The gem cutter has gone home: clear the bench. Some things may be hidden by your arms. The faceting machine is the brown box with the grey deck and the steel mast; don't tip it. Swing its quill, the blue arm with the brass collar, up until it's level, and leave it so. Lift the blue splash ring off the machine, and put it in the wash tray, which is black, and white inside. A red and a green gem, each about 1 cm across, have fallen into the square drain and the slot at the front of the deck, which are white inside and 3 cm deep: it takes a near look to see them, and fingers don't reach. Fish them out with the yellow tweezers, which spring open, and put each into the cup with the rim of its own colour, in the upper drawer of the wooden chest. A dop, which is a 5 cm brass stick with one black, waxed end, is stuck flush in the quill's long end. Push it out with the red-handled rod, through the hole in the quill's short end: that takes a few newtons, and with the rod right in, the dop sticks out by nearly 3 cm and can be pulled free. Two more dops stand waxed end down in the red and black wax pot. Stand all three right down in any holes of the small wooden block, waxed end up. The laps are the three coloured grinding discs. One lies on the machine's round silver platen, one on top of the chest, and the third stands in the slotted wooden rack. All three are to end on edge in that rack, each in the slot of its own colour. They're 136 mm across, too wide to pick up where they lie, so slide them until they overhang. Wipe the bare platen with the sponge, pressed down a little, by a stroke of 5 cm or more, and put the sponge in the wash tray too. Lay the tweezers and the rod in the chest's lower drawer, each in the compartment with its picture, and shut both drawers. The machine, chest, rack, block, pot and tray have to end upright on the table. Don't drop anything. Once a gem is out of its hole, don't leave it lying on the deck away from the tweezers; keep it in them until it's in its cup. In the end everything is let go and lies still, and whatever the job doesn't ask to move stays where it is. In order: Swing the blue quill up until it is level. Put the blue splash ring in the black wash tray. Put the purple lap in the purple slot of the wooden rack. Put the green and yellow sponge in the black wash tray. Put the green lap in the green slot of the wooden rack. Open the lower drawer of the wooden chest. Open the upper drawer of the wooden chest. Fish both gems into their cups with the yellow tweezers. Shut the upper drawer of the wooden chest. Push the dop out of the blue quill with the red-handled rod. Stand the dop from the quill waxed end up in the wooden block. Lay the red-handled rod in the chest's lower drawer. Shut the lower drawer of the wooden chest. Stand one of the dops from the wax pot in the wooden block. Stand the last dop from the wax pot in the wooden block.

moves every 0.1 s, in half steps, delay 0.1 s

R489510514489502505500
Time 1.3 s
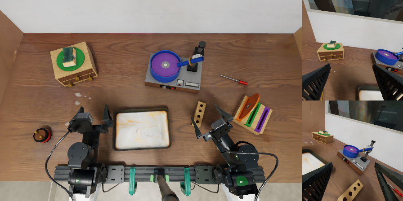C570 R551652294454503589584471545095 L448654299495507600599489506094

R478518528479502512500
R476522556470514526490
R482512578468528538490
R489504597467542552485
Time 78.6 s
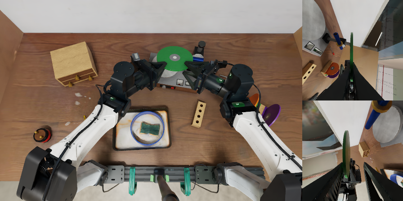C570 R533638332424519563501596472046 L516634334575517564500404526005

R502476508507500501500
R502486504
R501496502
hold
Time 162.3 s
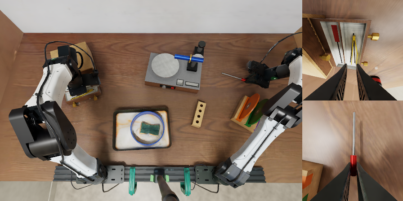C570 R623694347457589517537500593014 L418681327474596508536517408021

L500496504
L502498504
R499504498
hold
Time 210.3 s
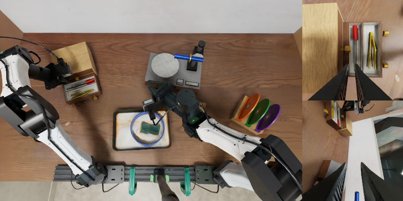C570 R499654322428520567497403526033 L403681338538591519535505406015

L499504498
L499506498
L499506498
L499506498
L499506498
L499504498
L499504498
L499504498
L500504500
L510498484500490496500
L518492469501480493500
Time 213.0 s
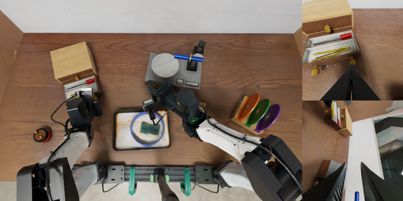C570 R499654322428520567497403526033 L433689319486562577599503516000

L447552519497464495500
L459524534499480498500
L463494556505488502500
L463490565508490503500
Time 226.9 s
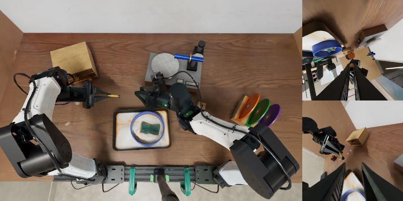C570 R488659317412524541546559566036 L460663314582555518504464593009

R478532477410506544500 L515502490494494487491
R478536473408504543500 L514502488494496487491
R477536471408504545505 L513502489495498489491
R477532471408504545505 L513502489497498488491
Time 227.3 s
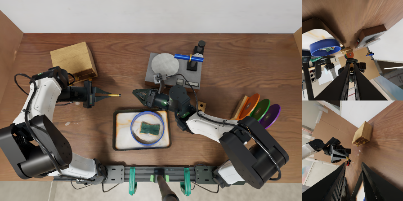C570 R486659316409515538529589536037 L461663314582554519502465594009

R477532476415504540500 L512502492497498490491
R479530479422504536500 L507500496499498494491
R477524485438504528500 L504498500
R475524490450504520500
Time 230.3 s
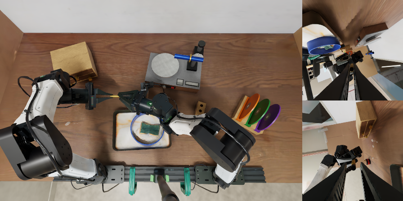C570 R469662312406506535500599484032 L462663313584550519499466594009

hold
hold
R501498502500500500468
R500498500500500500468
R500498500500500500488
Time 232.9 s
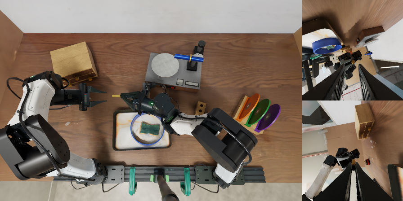C570 R473663312407507537501598482010 L455662311582553521498466594031

R617480467517492467490 L357528450508510576500
R632482460526488458490 L346526440507512588500
R643490461531482449490 L338528433504514594500
R643498465534478441490 L335532427500514596500
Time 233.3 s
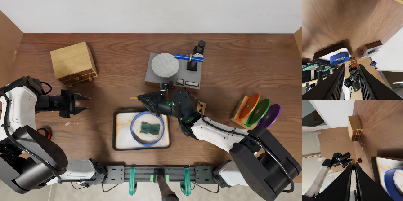C570 R493662310411527537521596481010 L435665304560576524510464593031

R644510471534472434490 L335538423496514596500
R640510480539466430490 L339544412491514591500
R636500496543460430490 L341546409488512588500
R637498506547458428490 L342544406485512588500
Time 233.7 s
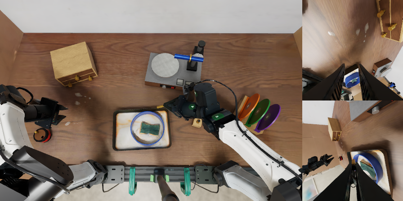C570 R520668304427561529559579482010 L410670296518594528529467590031

R637506515545456424490 L348540408484512586500
R639514521542458417490 L350536409483512584500
R635520534538458414490 L369530419482512573500
R635528543532462411490 L390528431482512562500
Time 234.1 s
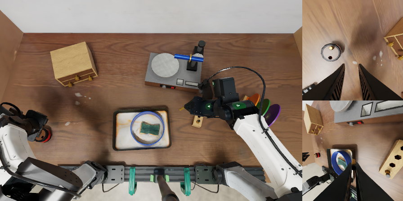C570 R539669303446580527583556500010 L388675288478592532541479589031

R620534548523466415490 L431534454482510540500
R609536545515472421490 L463542469482508522500
R579542530508480443490 L481536480485504510500
R557550516505488460490 L485532483487502506500
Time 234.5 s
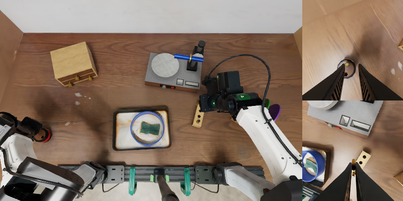C570 R558674311480592532597513522010 L374679282455583532550494587031

R535548507503494479490 L487526482488500503500
R525554492496496487490 L489522483489498501500
R515550486492498493490 L491522482488496499500
R513540489494500496490 L491520482491496500500
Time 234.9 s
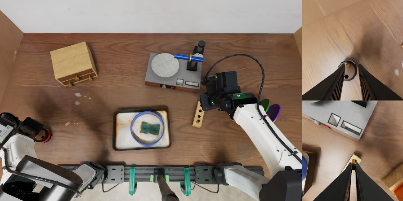C570 R562677315489592537596501527010 L374680282454583532551496586031

R512530488495500498490 L491518482491496500500
R511528486493500499490 L491518482491498500500
R510526484493500499490 L492514484491498500500
R508526485493500499490 L495508489494498501500
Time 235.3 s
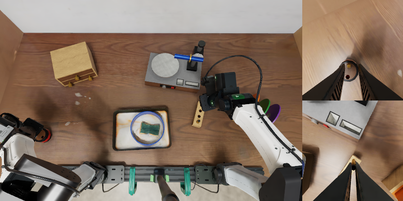C570 R562679315490592537596500527010 L373682281454584529551498586031

R510526484493502499490 L496504495
R510524484493502499490
R507520488493500499490
R504512494
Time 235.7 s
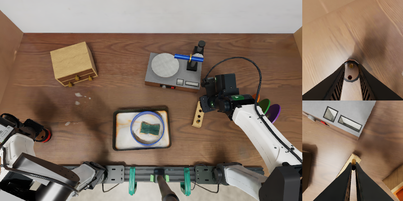C570 R563681314490593536596500527010 L373683280453584527550500587031

R501506497
hold
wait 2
R502504499 L502506499
R501508497497502499490 L501514497501500497500
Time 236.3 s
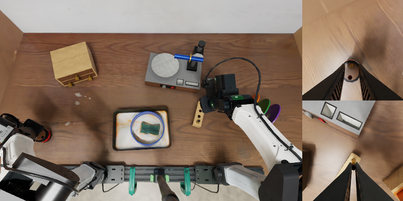C570 R563682313491593534596500527010 L372683280453584527550500587031

R501512497495502498490 L503524496
R501514497 L504530498
R499514498496500500490 L504530500
R499512498496500500490 L503528501
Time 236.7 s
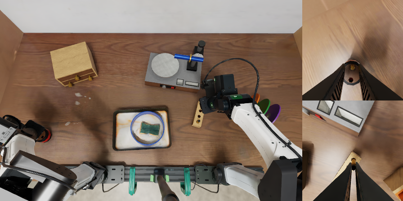C570 R563684313491594532596500527010 L372686280453584527549500587031

R499510498 L501518502
R499510498496500500490 L502512504500502500500
R499506498 L502504504
R499504498 L502502504
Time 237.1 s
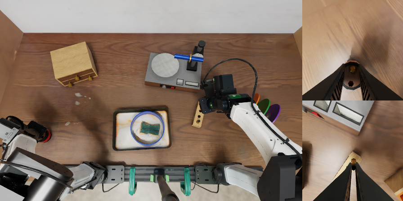C570 R564685312491595531596500527010 L372689280453584527549500587031

L504502503
L502502504
L502500504
L504500503
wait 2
R500506496
R501514493
R501522493503500501490
R501528493505500502490
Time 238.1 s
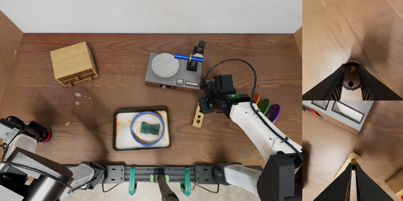C570 R564687312491595530596500527010 L372689280453584527550500587031

R501522497506500504490
R501514502508500503490
R499506503506500504514 L501498502500500500469
R498502501504500503512 L501498502500500500469
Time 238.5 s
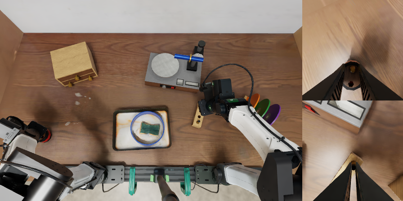C570 R564690312491594533596500527010 L372689280453584527550500587021

R497498504504500503510 L500498500500500500489
R497498504 L499498498500498500491
R497498504 L499498498500498500491
R497498504 L499500498500498500491
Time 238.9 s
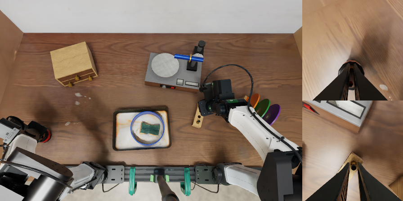C570 R564690312491594533596500527019 L372689280453584527550500587009

R496488506505500502500 L496494502501500502491
R495478513508500503500 L494488505502500504491
R496460520513500503500 L488476508504500507491
R495442527515500504500 L480466510505500511491
R495434522513500505500 L478450511508500512491
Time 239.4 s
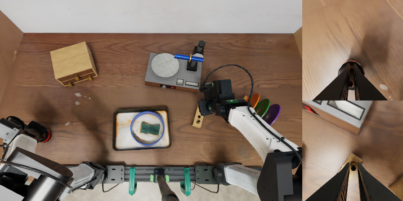C570 R564690312491593535596499527019 L372689280453584527550500587009

R495434518511500504500 L478434513508500512491
R495450516508500503500 L476424514506500513491
R495462518510498502500 L474420515506500513491
R495470516508500503500 L478428513506500513491
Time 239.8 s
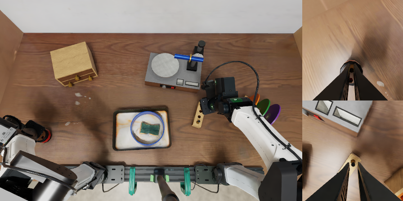C570 R564685313491593536596499526019 L372685280453584527550500587009

R496472515508500503500 L478434513507500510491
R495472516508498503500 L478444511507500510491
R496472515508498503500 L478450511505500511491
R495474513508500503500 L481458511504500509491
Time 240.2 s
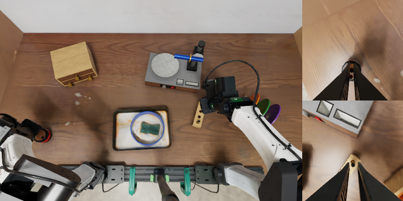C570 R564684314490593537596500526019 L372680280453584527550500587009

R497484508 L481460511504500509491
R497492504 L479462512505500511491
R498498501 L479464512505500511491
L480464510507500510491
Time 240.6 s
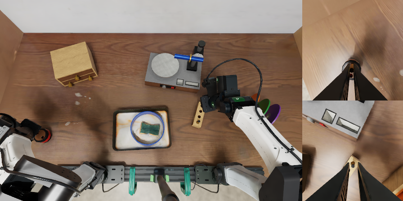C570 R564681315490591539596500526019 L372680280453584527550500587009

L480464510507500510491
L483468511504500509491
L488480508503500505491
L495492503
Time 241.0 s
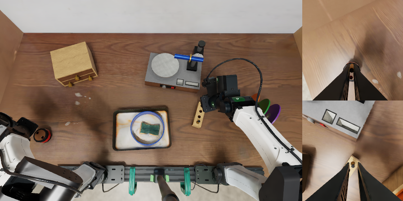C570 R564681315490591539596500527019 L371676281451582528550500587009

hold
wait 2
R484484499502498499500 L503478510502500499491
R466468499502494499500 L507454519503502496491
R442460504505498506500 L537442535502502481491
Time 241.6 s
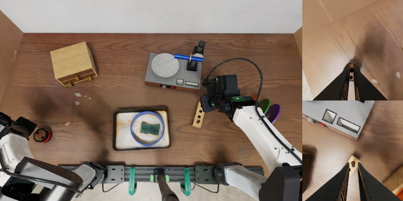C570 R562680314489592538596500527019 L370674281451583528550500587009

R429460510506506513500 L566442548502500468491
R409488532507520532505 L599454556500496451491
R393512550509532551505 L616464559500492437491
R377524554506536566507 L627480560498490428491
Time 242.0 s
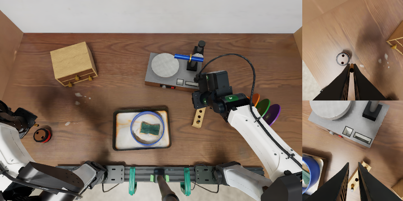C570 R549673320480586547596508526021 L383664286470592525551493586009

R369540533492534575505 L635498561497486421491
R368544507482528580506 L644506561495486418491
R366542495474524584505 L648506561493484414491
R370536477466516586507 L651506562493484412491
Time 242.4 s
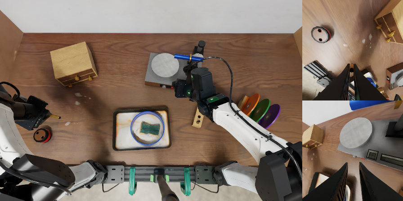C570 R526670331455566561588545517027 L405660294507598519543480588009

R374534466462510586505 L655506562492484410491
R379532448456502582506 L659508560491484409491
R383530435450494580505 L661508559490482407491
R392526421444488577507 L659512556488482408491
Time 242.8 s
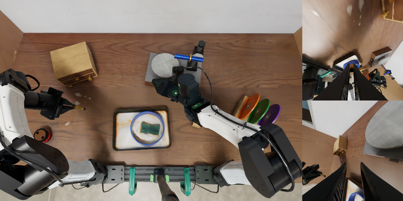C570 R504666330430540559557581513032 L428661302545588516529468590009

R400524415442482573505 L662520548483484406491
R416520410441478565506 L643520537483484415491
R429520410441474556500 L621516534486484427491
R448522430451478540500 L592502519490486447491
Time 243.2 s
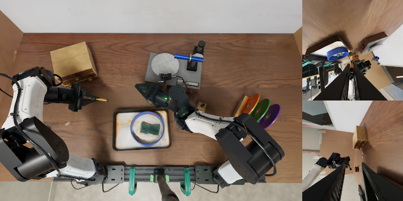C570 R486660320412513545516599502038 L450663310574565516513463592009

R457526448460484527500 L577498507489488463491
R472534469471492510500 L554502500487490473491
R480534483481496503500 L539500494486492480491
R490528494488500499500 L527498491490492485491
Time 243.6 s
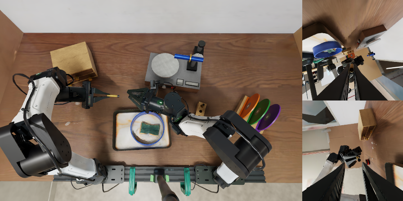C570 R479659313407504537500599488039 L459663314581555518505462592009

R495526498495500498500 L522500489491494487491
R495522498 L519500489492496488491
R495522498 L518502487492498488491
R495522498 L518504487493500490491
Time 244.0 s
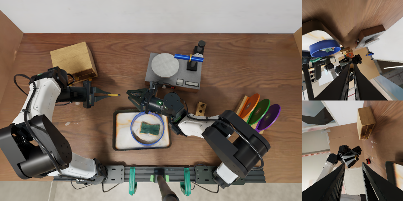C570 R479660312407505536499599484039 L460663314582554520502463593009

R495522498 L518504487493500490491
R497520499 L513502491494500492491
R500512500 L508500494496498493491
R500504500 L504500498
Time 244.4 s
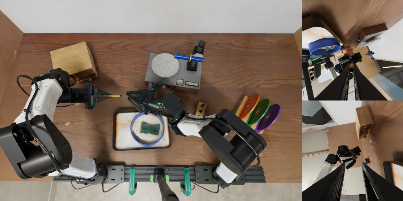C570 R478662312407506535500599483039 L461663313583552519501465594009

hold
hold
hold
R503502501
